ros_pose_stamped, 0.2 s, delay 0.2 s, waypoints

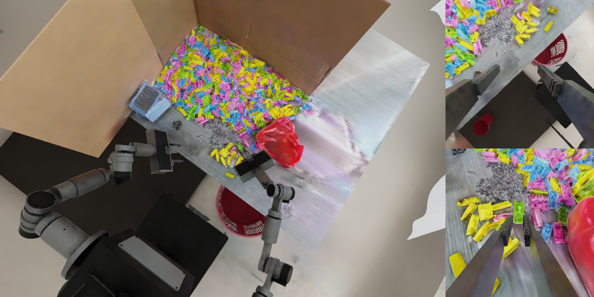R 587 -21 54, 32 59 -74, 90 -43 4, 16. L 405 189 180, 29 -29 -91, -71 -71 0, 60. Camera 391 -46 1232, 13 9 -99, 57 -82 0
right_pose: {position: {x: 0.5873, y: -0.0210, z: 0.0542}, orientation: {x: -0.786, y: -0.503, z: -0.313, w: 0.176}}
right_gripper: {position: 0.0159}
left_pose: {position: {x: 0.4052, y: 0.1890, z: 0.1795}, orientation: {x: 0.903, y: -0.375, z: 0.193, w: 0.081}}
left_gripper: {position: 0.0600}

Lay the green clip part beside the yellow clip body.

right_pose: {position: {x: 0.5811, y: -0.0296, z: 0.0760}, orientation: {x: -0.805, y: -0.472, z: -0.319, w: 0.164}}
right_gripper: {position: 0.0002}
left_pose: {position: {x: 0.4043, y: 0.1891, z: 0.1794}, orientation: {x: 0.903, y: -0.376, z: 0.193, w: 0.081}}
left_gripper: {position: 0.0604}
